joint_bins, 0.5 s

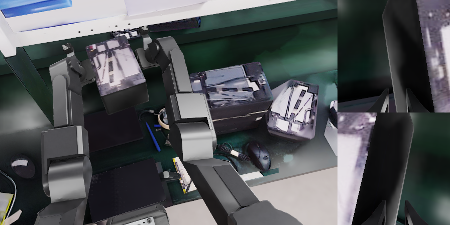R joints -61 -4 -15 -37 -6 18 73, 810 -117 163, 41 40 -82, 26 -91 -31, 19. L joints 58 7 -2 43 16 9 -75, 796 68 163, 40 -32 -86, -3 -94 34, 18. Torso joints 88. Base. Camera 125 -25 992, 48 -14 -87, -28 -96 0

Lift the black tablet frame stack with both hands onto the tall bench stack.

128 128 128 128 128 128 128 62 128 128 128 128 128 128 128 60 128 108 128 128
